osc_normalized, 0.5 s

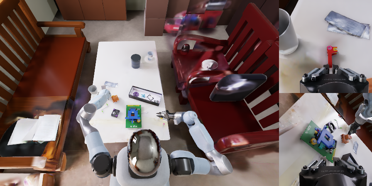R 422 -160 211, 36 71 -60, 68 24 69, 19. L 743 335 18, 49 11 -87, 22 -97 0, 9. Camera -90 32 1383, 53 -3 -85, -3 -100 2

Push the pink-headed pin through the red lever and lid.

[0.025, -0.067, -0.102, -0.142, 0.109, 0.123, 0.64, -0.007, -0.004, 0.233, -0.005, -0.006, 0.001, 1.00]
